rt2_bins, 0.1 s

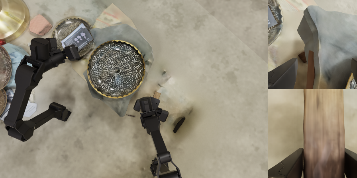R 279 -133 52, 48 3 -88, 8 -100 1, 32. L 299 316 332, 77 -7 -63, 36 -78 52, 52. Camera 113 -98 1113, 19 10 -98, 46 -89 0

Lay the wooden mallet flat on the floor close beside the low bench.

0 129 135 125 128 129 145 255 128 128 128 128 128 128 98
